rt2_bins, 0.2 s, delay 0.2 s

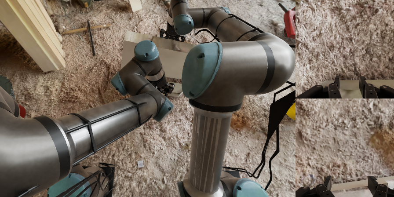R 741 -79 43, 0 1 -100, -28 -96 0, 71. L 420 -27 68, -4 -25 -97, 27 93 -25, 40. Camera 95 31 764, 39 2 -92, 3 -100 -1

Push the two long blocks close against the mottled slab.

0 123 129 126 128 128 128 49 132 127 126 127 127 129 140
